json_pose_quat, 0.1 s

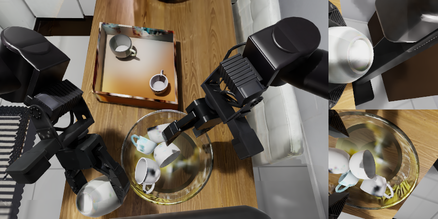R 303 -39 115, -21 43 -88, -34 81 48, 96. L 152 130 156, -68 -29 -67, 4 90 -43, 88. Camera 146 8 714, 37 -1 -93, -1 -100 1
{"right": {"position": [0.303, -0.039, 0.115], "rotation": [0.060, 0.193, -0.950, -0.238], "gripper": 0.096}, "left": {"position": [0.152, 0.130, 0.156], "rotation": [0.353, -0.098, -0.909, 0.198], "gripper": 0.088}}

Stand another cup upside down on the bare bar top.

{"right": {"position": [0.289, -0.035, 0.101], "rotation": [0.065, 0.249, -0.934, -0.250]}, "left": {"position": [0.150, 0.152, 0.140], "rotation": [0.391, -0.028, -0.905, 0.164], "gripper": 0.047}}
